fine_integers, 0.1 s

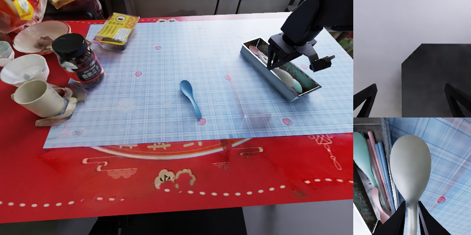R 595 -268 87, 8 3 -100, -41 91 0, 18. L 219 274 -383, 35 0 -94, 0 -100 0, 99. Base. Camera 221 27 422, 50 0 -86, -1 -100 -1
59533,-26787,8683,-6357,29929,244,1764,21943,27365,-38323,-30901,-11,-5652,9910,0,0,0

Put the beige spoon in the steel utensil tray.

60542,-28986,8379,-6749,29811,371,1257,21943,27362,-38324,-30897,5,-5679,9908,0,0,5
